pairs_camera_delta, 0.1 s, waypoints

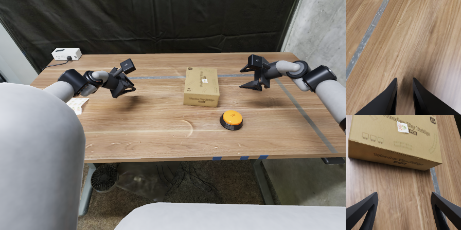R 281 -146 688, -64 9 76, 12 -97 22, 66. L -169 -115 707, 56 7 83, 43 83 -36, 19. Base. Camera 507, 0 -69 -72

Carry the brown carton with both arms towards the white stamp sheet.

R: position x=+0 y=-1 z=+0 rotation rx=+0.4 ry=+0.0 rz=+0.4 grip=+1 | L: position x=+13 y=-4 z=+2 rotation rx=-0.1 ry=+1.1 rz=-0.8 grip=-4 | base forward=+0 left=+0 turn_left=-0.1
